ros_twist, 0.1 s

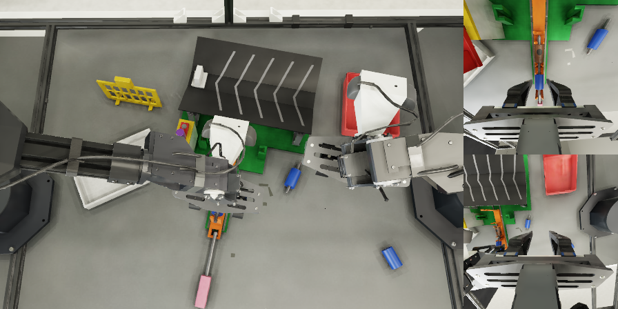R 26 -185 168, 25 -7 -96, -23 -97 1, 42. L -17 24 59, 0 0 -100, -21 -98 0, 43. Camera -146 -1 780, 30 0 -95, -1 -100 0

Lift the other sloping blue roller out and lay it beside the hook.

right_twist: {linear: {x: 0.000, y: 0.015, z: 0.044}, angular: {x: -0.01, y: -0.09, z: 0.04}}
right_gripper: {position: 0.044}
left_twist: {linear: {x: 0.000, y: 0.000, z: 0.000}, angular: {x: 0.00, y: 0.00, z: 0.00}}
left_gripper: {position: 0.044}
